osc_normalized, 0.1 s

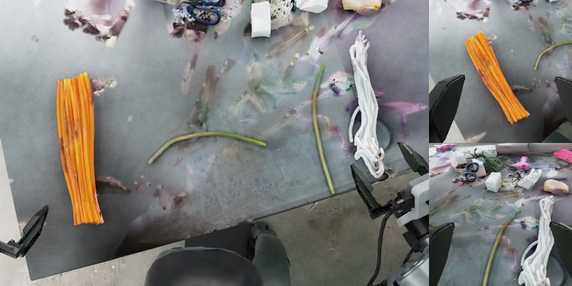R 244 -256 181, 86 45 -25, 45 -89 -6, 82. L 152 286 255, 76 -28 -59, -33 -94 2, 82. Camera 148 3 853, 16 1 -99, 4 -100 0

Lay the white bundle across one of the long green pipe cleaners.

[0.002, -0.002, 0.001, 0.000, -0.002, -0.005, -1.00, 0.000, 0.000, 0.000, 0.000, 0.000, 0.000, -1.00]
